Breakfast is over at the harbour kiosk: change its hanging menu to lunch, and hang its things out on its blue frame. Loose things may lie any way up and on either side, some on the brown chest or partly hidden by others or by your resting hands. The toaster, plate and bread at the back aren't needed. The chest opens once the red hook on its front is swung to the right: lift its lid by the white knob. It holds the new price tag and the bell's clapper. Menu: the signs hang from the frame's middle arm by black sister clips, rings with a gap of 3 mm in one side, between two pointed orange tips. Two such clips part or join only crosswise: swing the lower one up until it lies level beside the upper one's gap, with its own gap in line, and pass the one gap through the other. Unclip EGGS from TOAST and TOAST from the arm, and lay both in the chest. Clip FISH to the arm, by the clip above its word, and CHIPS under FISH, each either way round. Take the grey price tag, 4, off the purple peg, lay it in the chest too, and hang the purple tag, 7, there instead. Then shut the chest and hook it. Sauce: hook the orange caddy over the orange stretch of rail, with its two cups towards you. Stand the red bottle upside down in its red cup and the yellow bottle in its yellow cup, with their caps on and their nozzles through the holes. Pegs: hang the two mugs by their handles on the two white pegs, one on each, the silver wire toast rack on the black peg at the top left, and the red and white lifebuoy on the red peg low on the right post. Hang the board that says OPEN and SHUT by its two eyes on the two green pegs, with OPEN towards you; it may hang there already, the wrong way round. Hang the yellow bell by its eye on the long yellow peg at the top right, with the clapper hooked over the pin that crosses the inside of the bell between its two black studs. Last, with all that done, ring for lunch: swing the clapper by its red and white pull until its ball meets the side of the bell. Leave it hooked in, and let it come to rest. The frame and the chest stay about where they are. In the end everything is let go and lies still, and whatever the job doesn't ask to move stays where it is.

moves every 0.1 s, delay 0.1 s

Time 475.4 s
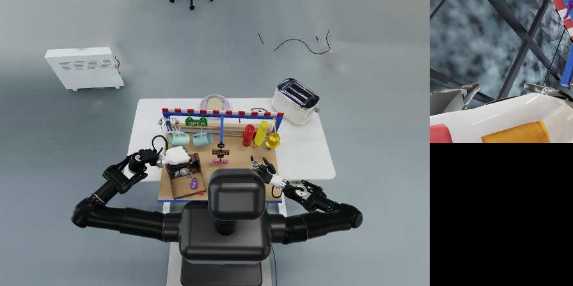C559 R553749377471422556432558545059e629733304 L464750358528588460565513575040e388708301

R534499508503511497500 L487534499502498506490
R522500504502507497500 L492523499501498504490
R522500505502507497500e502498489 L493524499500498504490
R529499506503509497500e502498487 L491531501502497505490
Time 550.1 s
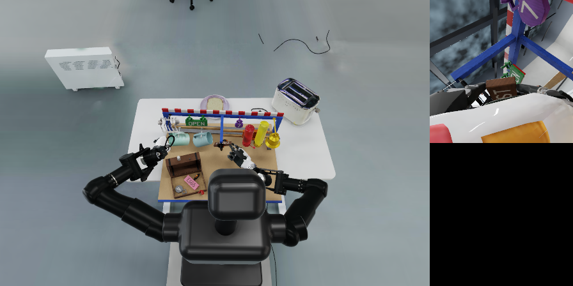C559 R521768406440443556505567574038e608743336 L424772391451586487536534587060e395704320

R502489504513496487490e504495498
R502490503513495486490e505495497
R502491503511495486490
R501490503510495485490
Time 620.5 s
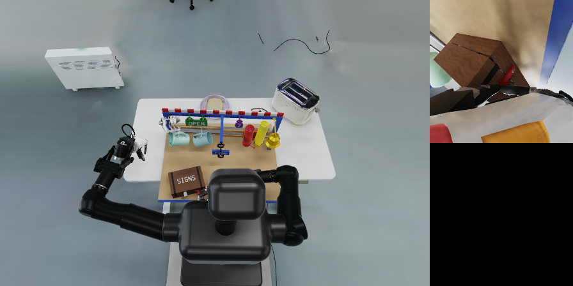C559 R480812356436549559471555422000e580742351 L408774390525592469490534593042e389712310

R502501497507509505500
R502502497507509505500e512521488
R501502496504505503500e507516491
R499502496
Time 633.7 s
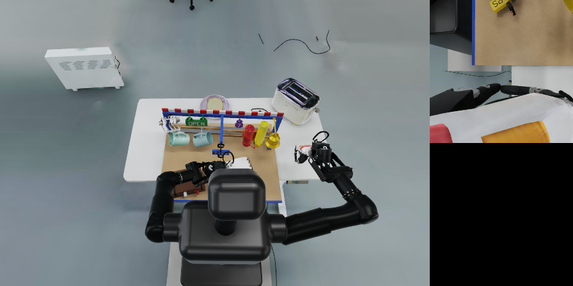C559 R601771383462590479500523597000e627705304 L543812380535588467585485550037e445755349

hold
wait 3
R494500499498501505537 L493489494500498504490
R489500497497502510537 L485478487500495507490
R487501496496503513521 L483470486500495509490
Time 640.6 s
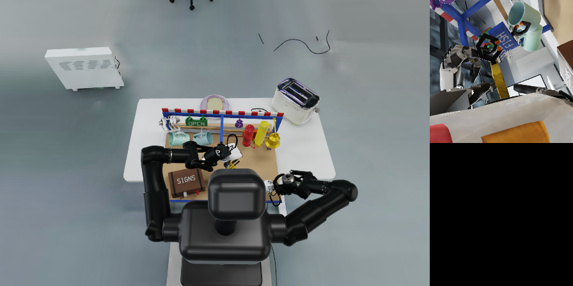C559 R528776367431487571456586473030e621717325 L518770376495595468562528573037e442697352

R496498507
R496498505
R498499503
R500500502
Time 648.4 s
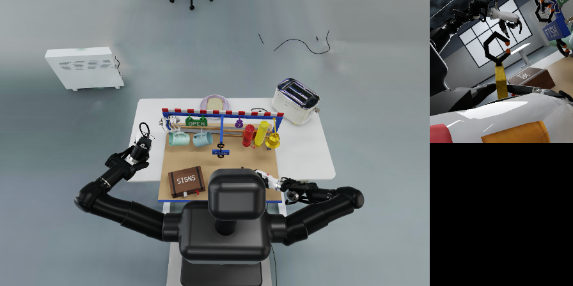C559 R539781365401483501493547588012e625718318 L414762389497598481482519597058e396693311

R505502505516494493493 L496505499
R505502506516494493493
R504501506516494493493
R503500508516494493493e501505499
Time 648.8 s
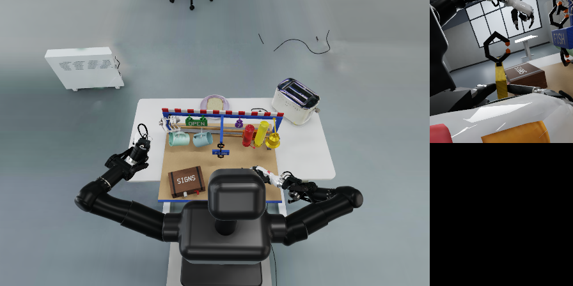C559 R541781367401492490488528595012e625718318 L413763389497598480481519596058e396694311

R502499508516493493493e501506498
R503501509516494493493
R502500509516494493493
R500499509516493492493
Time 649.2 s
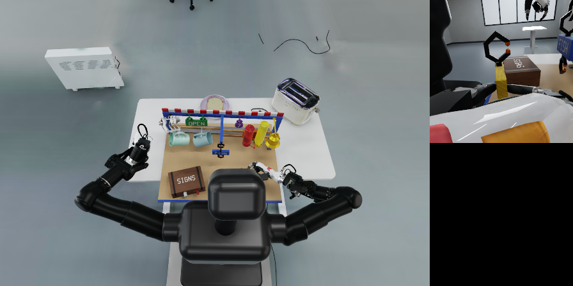C559 R542781370403508479479504598012e625720319 L413763389497598480481519596058e396694311

R500498510516493492493
R499497511516493492493
R498498511516492492493e499504502
R497497511516492492493e499505502 Le503495501
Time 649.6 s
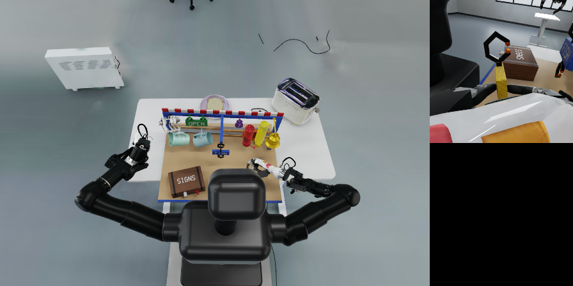C559 R541781373407523472469486594012e624720321 L413763389497598480481519596058e396694311

R499499512514493492493 Le503495501
R497498512514493491493
R496497513516492491493
R495497513515492490493
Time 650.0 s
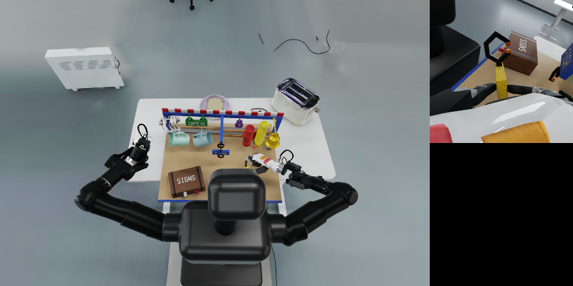C559 R540781377414541469456472585012e623720323 L413763389497598480482519596058e396693311

R495497514515492490493
R494496515515492490493
R494497515514492490493e495501508
R493497515514492490493e494501508
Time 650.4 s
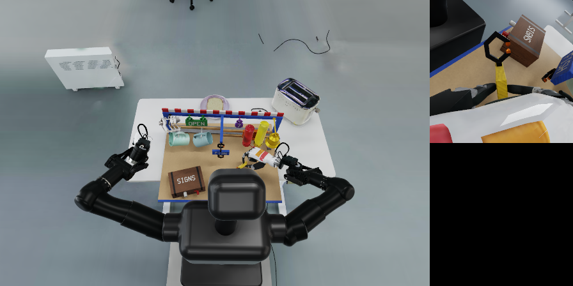C559 R537780383427562470439461569012e619719328 L413763389497598480481519596058e396693311

R493498515513493490493
R491497516513492489493
R491497517514491489493
R490498517513492489493
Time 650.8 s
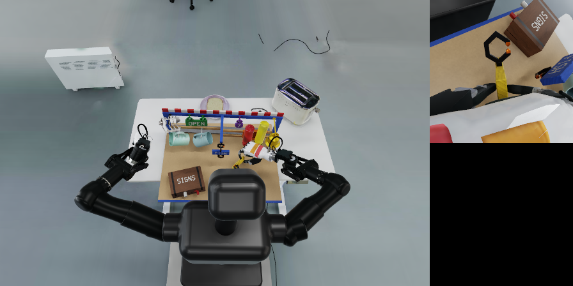C559 R534780388439575475427460555012e616718332 L413763389497598480481519596058e396693311

R490498518513492489493
R489498518513491488493
R489498519513492488493
R487498520513491489493 Le503495501
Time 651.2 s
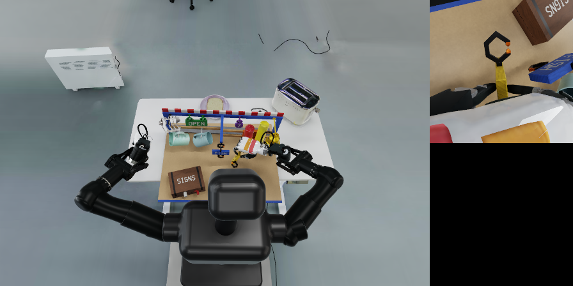C559 R530780395456588484415464538011e611716338 L413763389497598480481519596058e396692311

R488500519512492490493 Le504495501
R492500512507495494493
R493499511506496495493
R494500512507495495493
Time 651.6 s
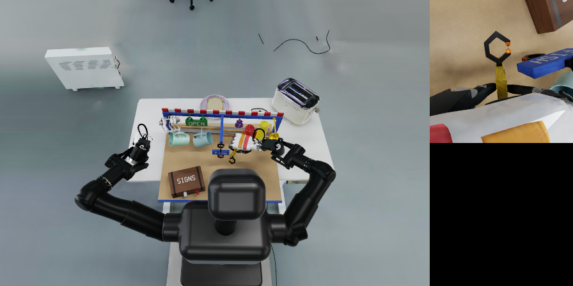C559 R526780401468595493408471525011e604714343 L413763389497598480482519596058e397691311

R493500510506495496493e491504507
R495501508504497496493
R497501504
R497501504502498499493
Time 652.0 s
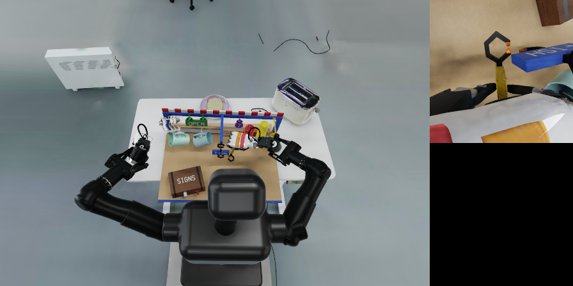C559 R524780405474597498405475518011e601715345 L412763389497598480481519596058e397691311

R497500507503498498493
R496500507503497498493
R496500506503497498493
R497500505503498499493
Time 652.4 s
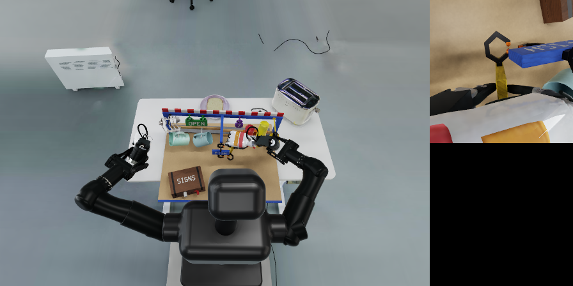C559 R523781407476597500404476514011e599715346 L413763389497598480481519596058e397691311

R498500502
hold
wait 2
R497501501
R495501501
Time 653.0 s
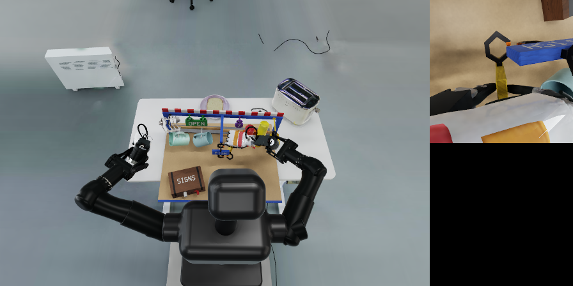C559 R522781408477597502404477512011e598716347 L413763389497598480481519596058e397691311

R493501500500500499493
R493502500
R495500500
hold
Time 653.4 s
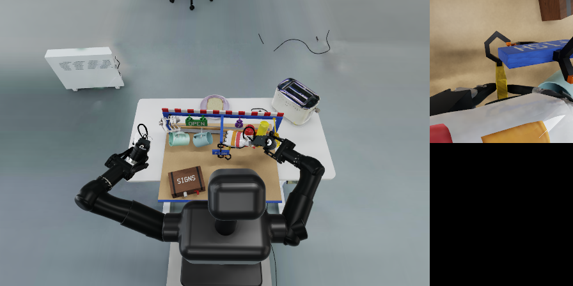C559 R519781408477597502403477512011e596716348 L413763389497598480481519596058e397691311

hold
hold
R498500500
R496500500
R494500500
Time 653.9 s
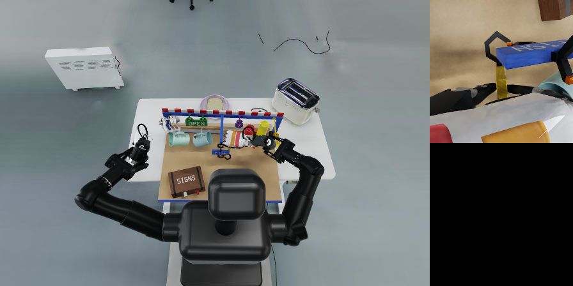C559 R519781408478597502403478512011e595716348 L413763389497598480481519596058e397691311

R494500500
R494500501
R494499501
R494499501
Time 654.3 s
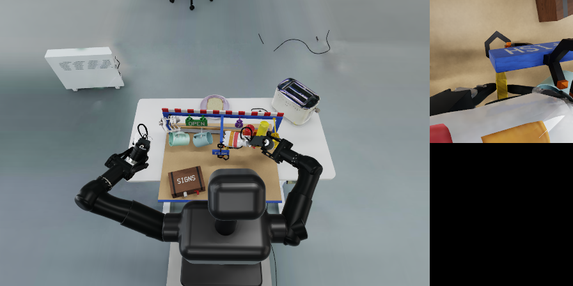C559 R517782408478598502403478512011e594716349 L413763389497598480481519596058e397691311

R494499501
R496499501
R498499501
hold
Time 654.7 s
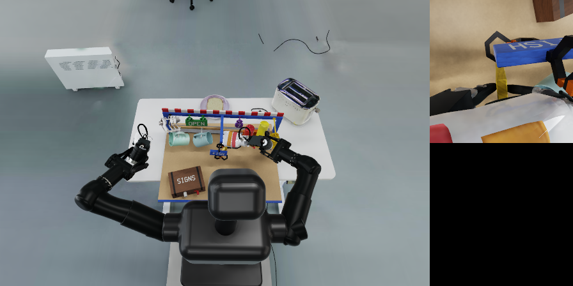C559 R515782408478598502403478512011e593716349 L413763389497598480481519596058e397691311

hold
hold
hold
hold
hold
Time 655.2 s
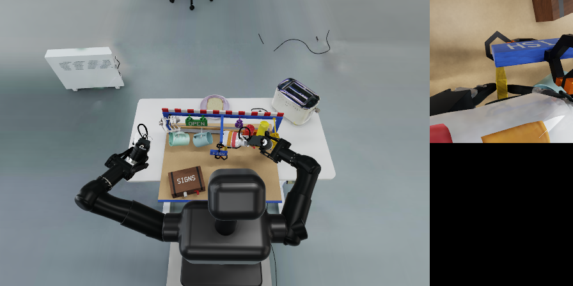C559 R515782408478597502403478512011e593716349 L413763389497598480481519596058e397691311

hold
R503499500
R507499500
R505500499
R504501498
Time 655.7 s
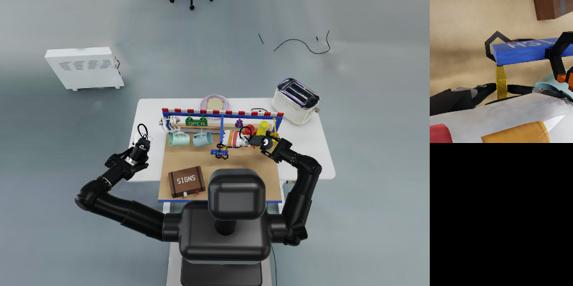C559 R516781409478597502403477513011e594716349 L413763389497598480481519596059e397691311

R506501497500499499493
R506501498
R505501498
R506501498
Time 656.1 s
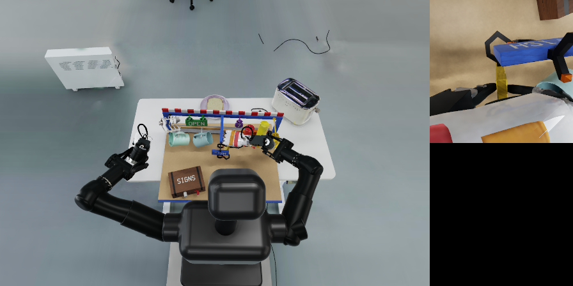C559 R518781408478598502403478513011e595716348 L413763389497598480481519596059e397691311

R505501498
R502502498
R501502498
R501502498
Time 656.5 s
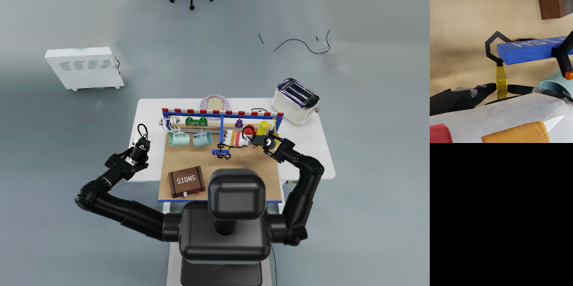C559 R519781408478598503403478512011e596715348 L413763389497598480481519596059e397691311

R501502498
R501502498
R500501498
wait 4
R500501499
R499502498
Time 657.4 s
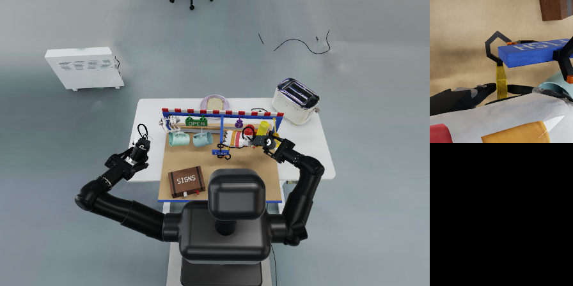C559 R519781408478598502403478512011e596715348 L413763389497598480481519596059e397691311

R499502499
hold
hold
hold
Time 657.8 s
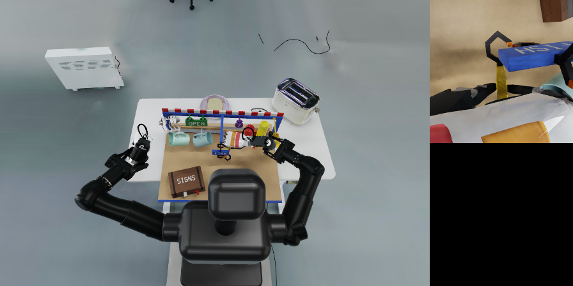C559 R519782407478598502403478512011e596716348 L413763389497598480481519596059e397691311

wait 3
R497500500
R495500500500499500493
R494500500
R495500501
R494499501
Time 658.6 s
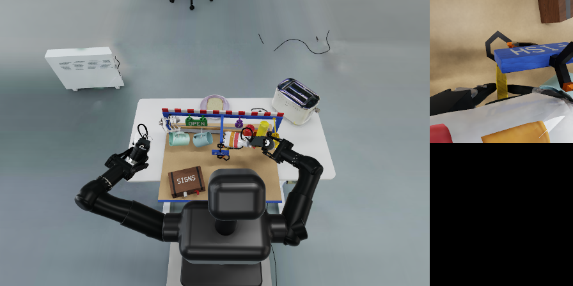C559 R517782407478598502403478511011e594716349 L413763389497598480481519596059e397691311

R494499501
R494499501
R494499501
R496498502
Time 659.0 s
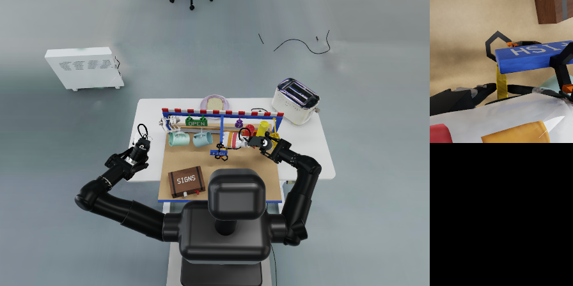C559 R515783407479598502403479511011e593716349 L413763389497598480481519596059e397691311

R499498502
R500498501
R500498501
R500498501
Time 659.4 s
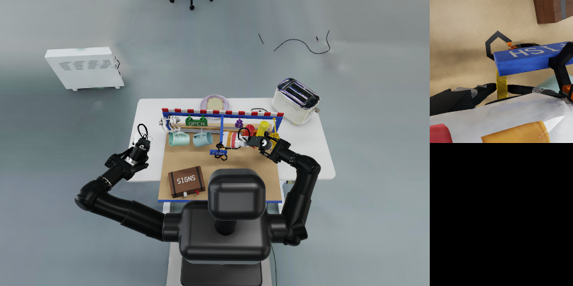C559 R514782407479598502403478511011e593716350 L413763389497598480481519596059e397691311

hold
hold
hold
hold
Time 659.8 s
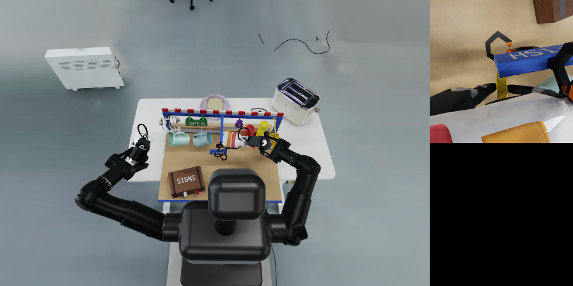C559 R514782407478598502403478511011e593716349 L413763389497598480481519596059e397691311

hold
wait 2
R503500500
R506500499
R504500499
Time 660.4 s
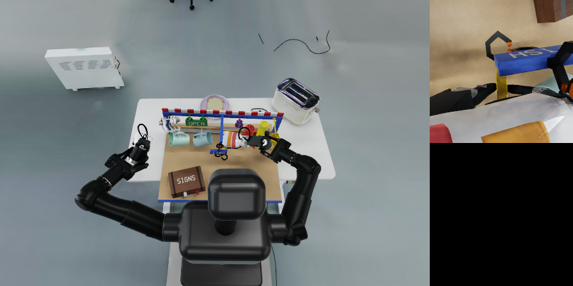C559 R515782408478598502403478511011e593716349 L413763389497598480481519596059e397691311

R504501498
R506501498
R505502498
R504502498
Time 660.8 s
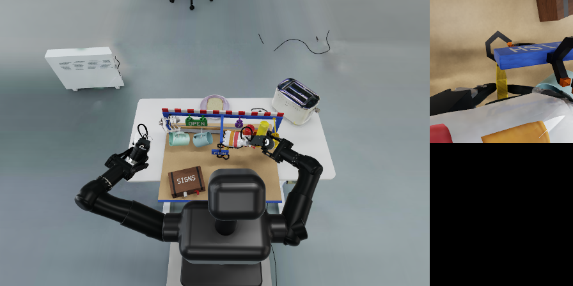C559 R518781408478598502403478512011e595716348 L413763389497598480481519596059e397691311

R505502497
R504502498
R502503498
R500503498
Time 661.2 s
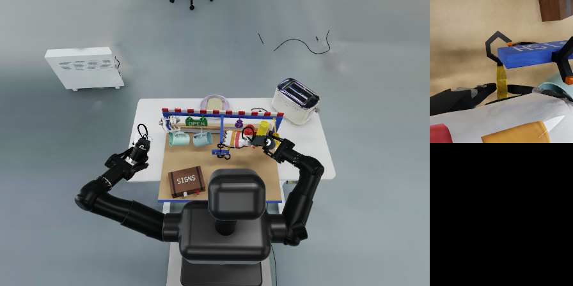C559 R519781408478598502403478512011e596715348 L413763389497598480481519596059e397691311

R500503498
R500502498
R500502498
hold
hold
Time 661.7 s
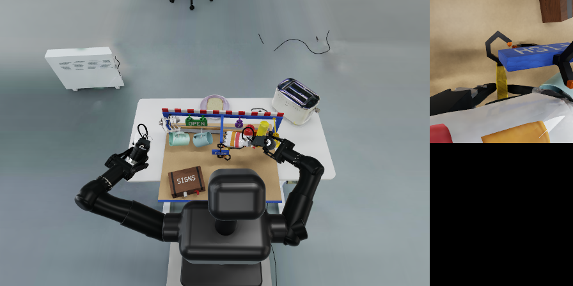C559 R519782407478598502403478511011e596716348 L413763389497598480481519596059e397691311

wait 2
R500498501
R499497502
R499497502
R499497502
R499498501
R499498501
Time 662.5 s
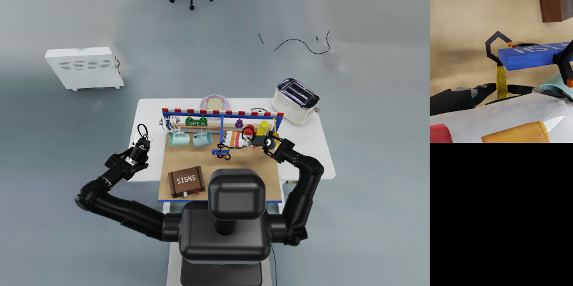C559 R519781408478598502403478511011e595716348 L413763389497598480481519596059e397691311

R499498501
R499498501
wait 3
R498500500501499499493
R496500500
R494501500
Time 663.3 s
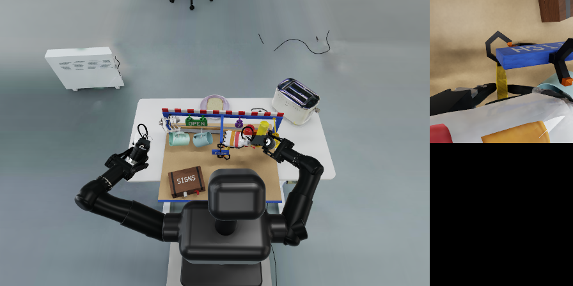C559 R518781408479598502403479510011e595715348 L413763389497598480481519596059e397691311

R495501501
R495500501
R495500501
R494500501
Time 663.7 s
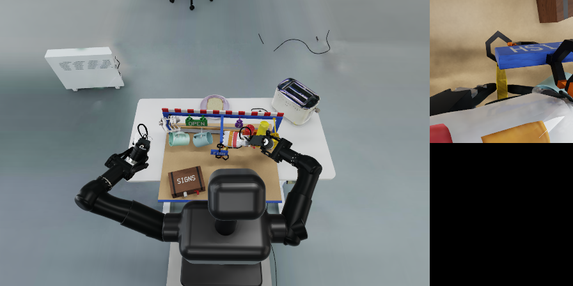C559 R516781408479598502403479510011e593715349 L413763389497598480481519596059e397691311

R494500501
R496499501
hold
hold
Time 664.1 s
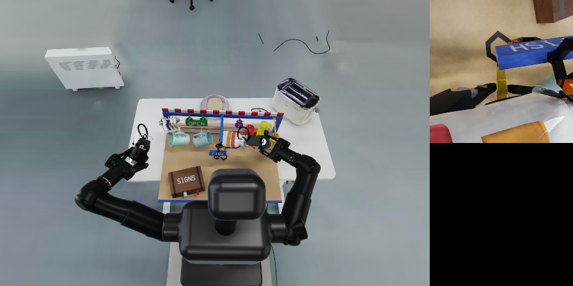C559 R514781408479598503403479510011e592715350 L413763389497598480481519596059e397691311

hold
hold
R504500500
R507500500
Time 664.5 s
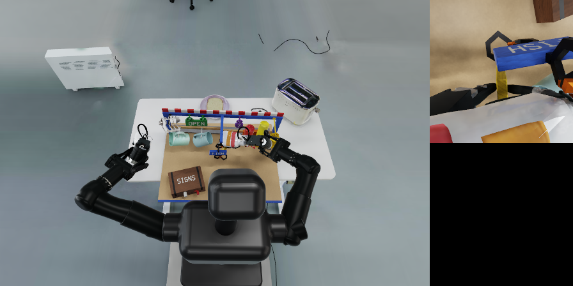C559 R514781408479598503403479510011e592715350 L413763389497598480481519596059e397691311

R505501499
R504502498
R506502498
R506502498
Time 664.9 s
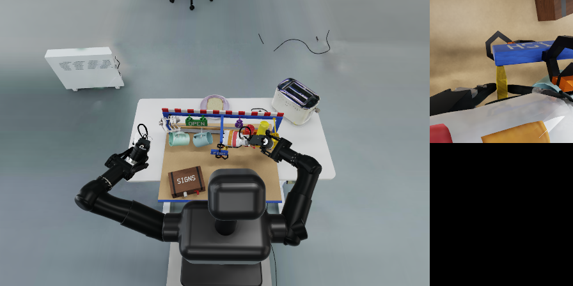C559 R516780408479598503403479510011e593715349 L413763389497598480481519596059e397691311

R506502498
R507502497
R505502498
R502502498
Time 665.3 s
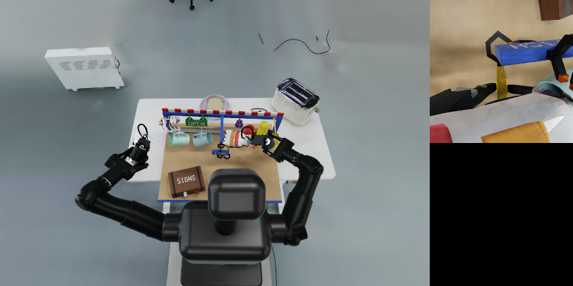C559 R519780408479598503403479511011e595715348 L413763389497598480481519596059e397691311

R501502498
R501502498
R501502498
R500502498
hold
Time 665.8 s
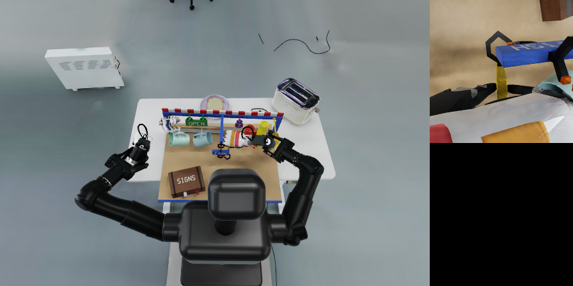C559 R519781408479598503403479510011e595715348 L413763389497598480481519596059e397691311

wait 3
R501501500
R501502499
R501502499
hold
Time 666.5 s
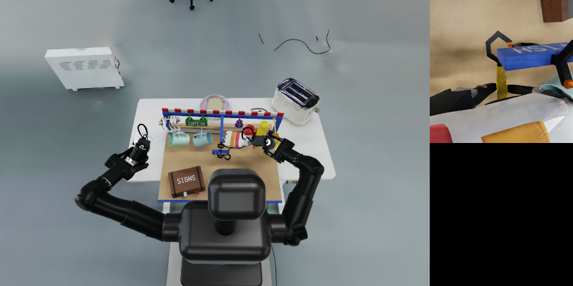C559 R519781407479598503403479510011e595715348 L413763389497598480481519596059e397691311

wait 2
R498500501
R495500501
R494500501
R494500501
R494499502
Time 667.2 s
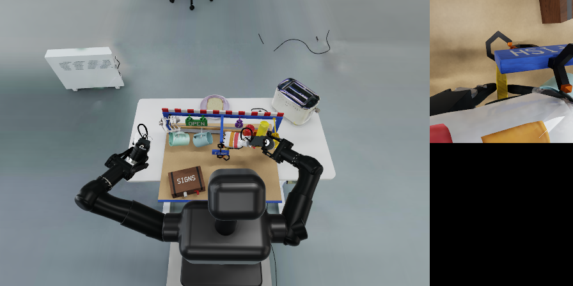C559 R517782407479598503403479510011e594716349 L413763389497598480481519596059e397691311

R494499502
R494498502
R493498501
R496498502
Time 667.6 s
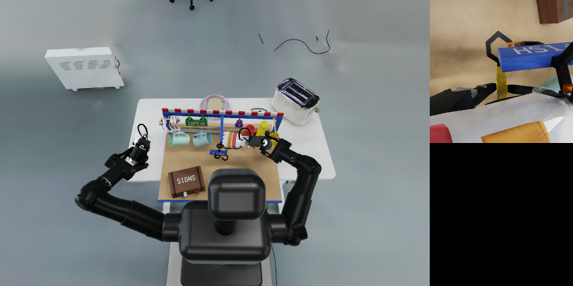C559 R515782407479598503403479510011e593716349 L413763389497598480481519596059e397691311

R498498501
R499498501
R499498501
R499498501
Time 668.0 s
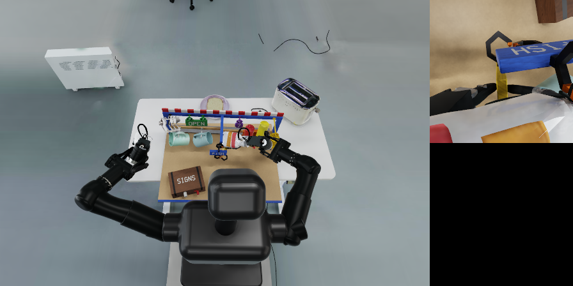C559 R515782408479598503403479510011e593716349 L413763389497598480481519596059e397691311

R499498501
hold
hold
hold
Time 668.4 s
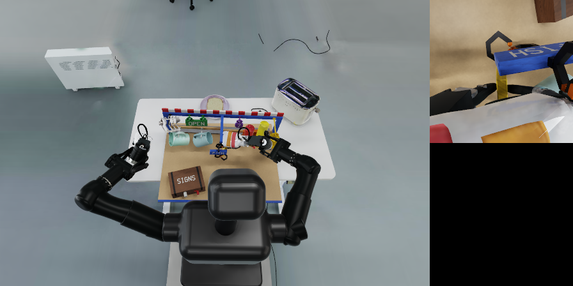C559 R514782408479598503403479510011e593716349 L413763389497598480481519596059e397691311

hold
R503500500
R506500499
R505500500
R505501499
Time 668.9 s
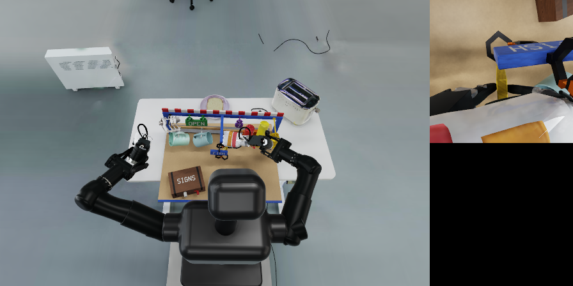C559 R516781408479598503403479510011e593716349 L413763389497598480481519596059e397691311

R507501498
R506502499
R505502498
R507502498
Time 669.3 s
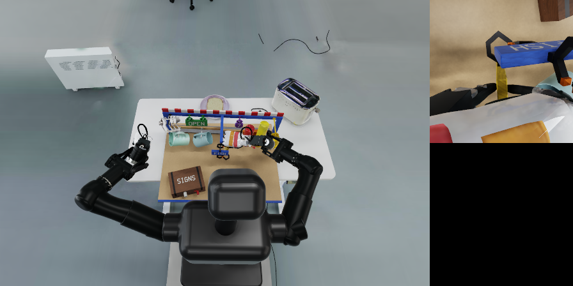C559 R518781408479598503403479510011e595715349 L413763389497598480481519596059e397691311

R506502499
R503502499
R501502499
R501502499
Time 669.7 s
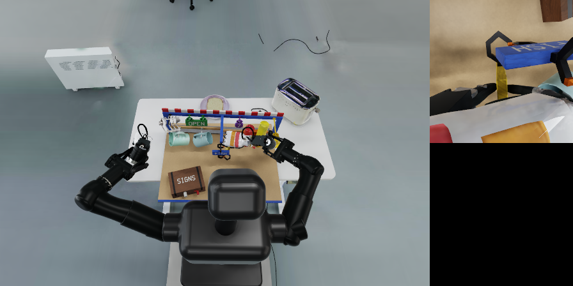C559 R519781408479598503403479510011e595715348 L413763389497598480481519596059e397691311

R501502499
R501502499
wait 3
R501502501
R502503502500499500493
R502503502
